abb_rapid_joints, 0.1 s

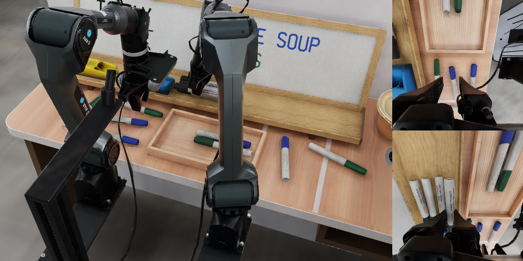R joints 20 110 -80 11 63 108, 330 43 74, -2 16 -99, -100 -4 1, 16. L joints -2 80 -47 0 62 88, 215 155 84, -2 0 -100, -100 -4 2, 35. Camera -516 -281 765, 68 27 -68, 36 -93 0
T_ROB_R: MoveAbsJ [20.1,110.4,-80.2,11.3,63.1,107.9], vmax, fine, tool0;
T_ROB_R: g_MoveTo 15.7;
T_ROB_L: MoveAbsJ [-1.7,79.7,-46.5,0.0,62.1,88.0], vmax, fine, tool0;
T_ROB_L: g_MoveTo 35.2;

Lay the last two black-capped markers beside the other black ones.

T_ROB_R: MoveAbsJ [20.9,113.7,-79.2,11.5,59.6,108.0], vmax, fine, tool0;
T_ROB_R: g_MoveTo 0.0;
T_ROB_L: MoveAbsJ [5.3,73.3,-40.7,0.5,62.5,95.5], vmax, fine, tool0;
T_ROB_L: g_MoveTo 37.3;
